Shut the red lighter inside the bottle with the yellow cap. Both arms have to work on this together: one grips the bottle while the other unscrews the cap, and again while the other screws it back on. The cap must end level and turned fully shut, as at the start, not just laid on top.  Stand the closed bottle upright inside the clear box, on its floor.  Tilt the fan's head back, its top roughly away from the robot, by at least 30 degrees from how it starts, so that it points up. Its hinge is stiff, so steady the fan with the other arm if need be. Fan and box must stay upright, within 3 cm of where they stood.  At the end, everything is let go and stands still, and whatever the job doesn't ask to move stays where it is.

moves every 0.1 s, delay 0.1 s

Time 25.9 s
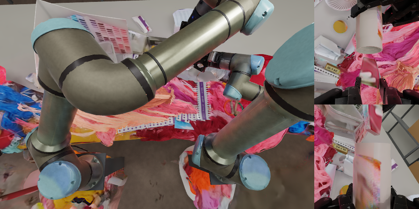C572 R550663375432550553522445580051 L531639364466593486534498406031

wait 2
L504504501
L509509503
L513513505
L514513505
L513512504
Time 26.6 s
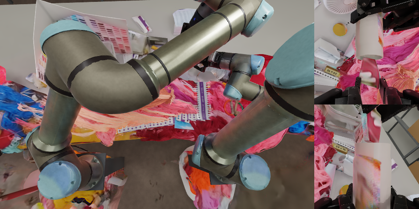C572 R551663375432550553522444580051 L534643365466593485534498406031

L513511504
L508507502
L504503501
hold
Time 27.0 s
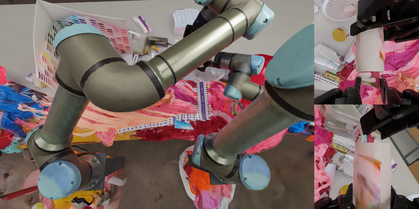C572 R551663375432550553522444580051 L537646366466593485534497406031

hold
hold
hold
L500500499500500500540
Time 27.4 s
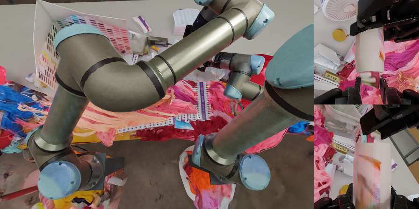C572 R551663375432550553522444580051 L537646366466593485534498406031

L500500500500499501540
L490493498500500500540
L480485496500500500535
R504498499494504504490 L466486503500509494524
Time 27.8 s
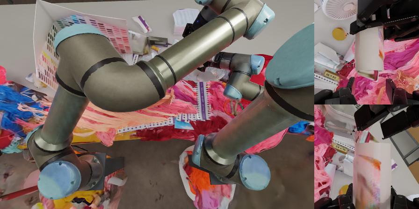C572 R551663375432550553522444580051 L534644365466593485534497406063

R507497497489508509490 L462491513501516489511
R515493495479515516490 L464510529502528481500
R520492492474519521490 L472523539503534477500
R532487487473520521490 L482542544502541477500
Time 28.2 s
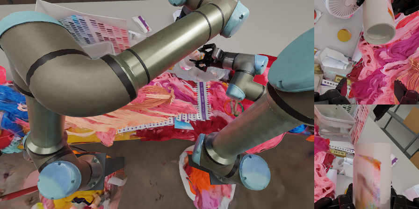C572 R556660374432550553543469585051 L522647374483598495504495400075

R539485483476518519490 L488549542502543480500
R535486484484512513490 L501560534500543489500
R527490487490508508490 L509566528500541495500
R513496493496503503490 L517569521500536500500
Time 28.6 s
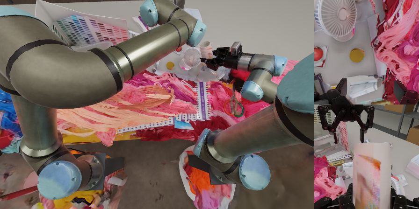C572 R568656369432550554561498579051 L522667387499600500451499413075

R505498497 L517569519500531499500
L516567512500521500500
L515565507500513500500
L511549502500505500500
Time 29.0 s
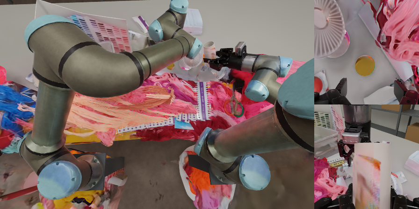C572 R569655368432550554562500578051 L528692393500600500427500432075

L507538501
L504517500
L502508500
hold
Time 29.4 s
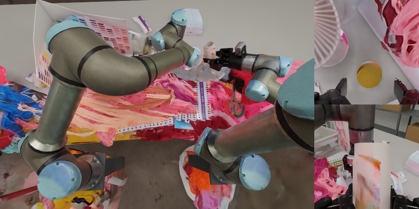C572 R569655368432550554562500579051 L529701393500600500426500433075

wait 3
L500510499
L500521499
L499532499
L499536499
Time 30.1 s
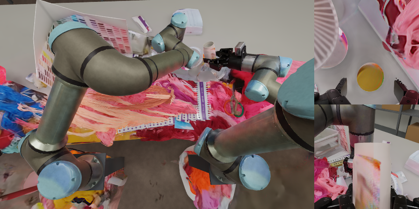C572 R569655368432550553562500579051 L530707393500600500426500433075

L499530499
L499521499
L499510499
L499505499
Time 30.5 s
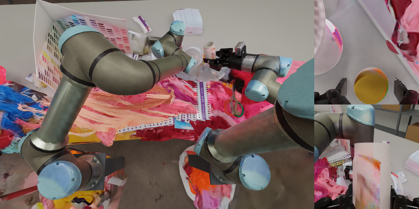C572 R569655368432550553562500579051 L529716393500600500426500433075

hold
hold
hold
L500500500500501500460
L500500500500501500460
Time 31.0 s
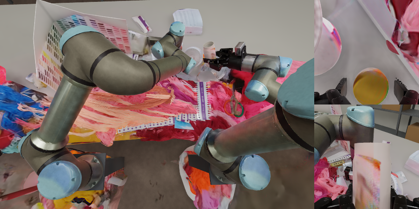C572 R569655368432550553562500579051 L529716392500600500426500433074

L500500500500500500460
L500500500500499500460
L499489500500499500460
L498478500500500500460
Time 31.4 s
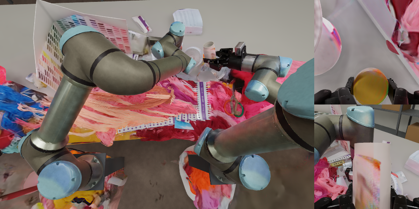C572 R569655368432550553562500579051 L529716392500600500426500433054

L496457500500500500460
L494445501
L493434501
L493432500499500499490
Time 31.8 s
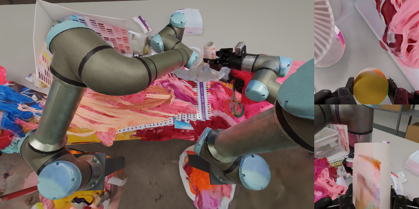C572 R569655368432550553562500579051 L527699392500600499426499433054

L494429498495497495490
L495429495491494491490
R488505502 L496429490487490486490
R476509505 L497429487484489483490
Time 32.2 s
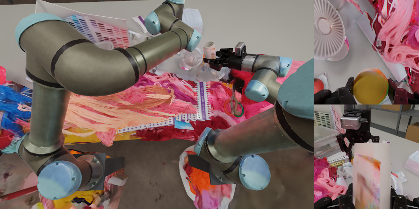C572 R569655368432550554562500579051 L526674390510599490430499429054

R455518508 L497430486482488481490
R445522510 L497431487482488482490
R437525510 L504449483486490486490
R439523510 L511466479490492490490
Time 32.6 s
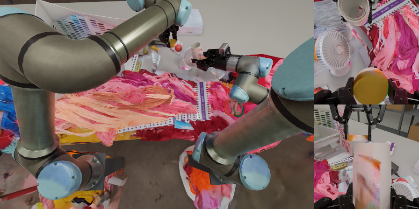C572 R550663371432550554562500579051 L525650384534590472441497419054

R452518509 L515489480495496495490
R465514507 L515498484498499497490
R483507503 L509502491
R493503501 L504499496
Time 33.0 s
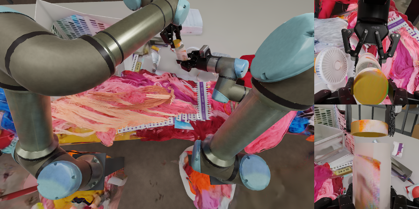C572 R535668374432550553562500579051 L530649378539586468443496418054

L500497500
L500498500
L500498500
L500498500
L500498500
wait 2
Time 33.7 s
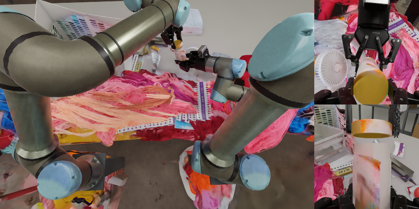C572 R536668374432550553562500579052 L530648378540586469443496418054

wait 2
L502504499
L504508497501501500490
L505511496
L504511496
L503508498502506498490
L502507498504511496490
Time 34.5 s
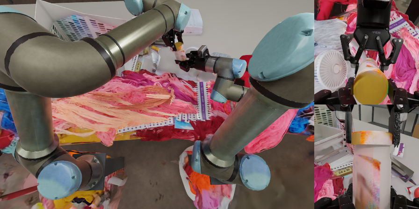C572 R536668374432550553562500579052 L532651377540587469442498419054

L501505499509521493490
L501504499512528490490
L501503499516536487490
L501503499518540486490
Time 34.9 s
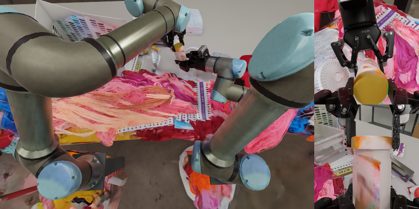C572 R536668374432550553562500579052 L532652377539587469419517443054

L501503499520545484490
L501503500522549483490
L500503500524553481490
L501503500525555480490
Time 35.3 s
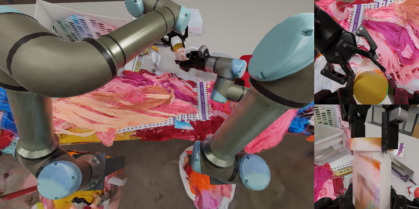C572 R536668374432550554562500579052 L532652377539587469410543507054

L501502500525556480490
L500501500524555481490
L500501500523553481490
L500501500523552481490
